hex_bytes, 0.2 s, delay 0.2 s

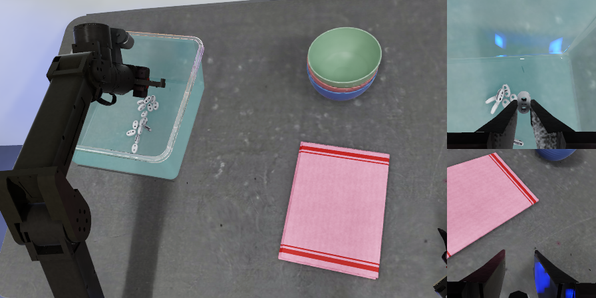R 248 695 213, -27 65 72, 80 -26 54, 25. L -286 723 570, 18 83 52, 96 -3 -28, 11. Camera 844, -13 87 48, 99 15 0

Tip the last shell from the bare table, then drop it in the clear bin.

800800800800800800B527D07E48DE8177DB800FFF
